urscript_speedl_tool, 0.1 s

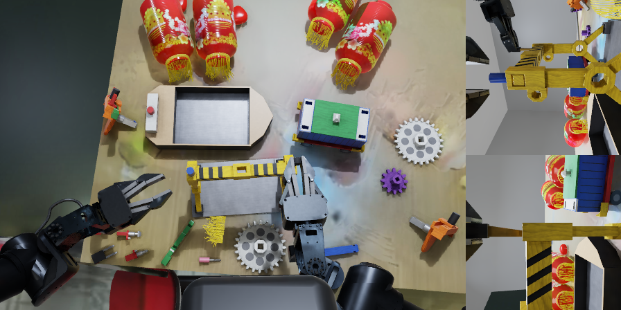R 126 892 197, -7 24 97, -100 -1 -7, 16. L -145 936 164, 90 -1 44, -44 -1 90, 29. Camera 1162, 0 97 24, 100 0 0

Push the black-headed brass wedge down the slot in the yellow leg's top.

speedl(in_tool([0.024, 0.001, 0.006, -0.03, 0.02, 0.00]), a=5) # right
rq_move(255) # right
speedl(in_tool([0.000, 0.000, 0.000, 0.00, 0.00, 0.00]), a=5) # left
rq_move(183) # left
